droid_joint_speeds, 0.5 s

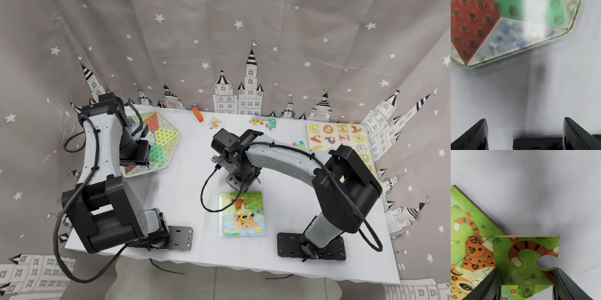R joints 51 95 61 -58 0 -4, 171 -18 56, -1 -3 -100, 83 -56 0, 39. L joints 21 76 61 -76 0 21, 189 305 131, -2 0 -100, 0 -100 0, 55. Camera -120 20 827, 47 3 -88, 6 -100 0

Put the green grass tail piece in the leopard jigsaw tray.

[0.24, 0.06, -0.15, 0.21, 0.00, 1.46, 0.65, 0.00, 0.00, 0.00, 0.00, 0.00, 0.00, 0.44]
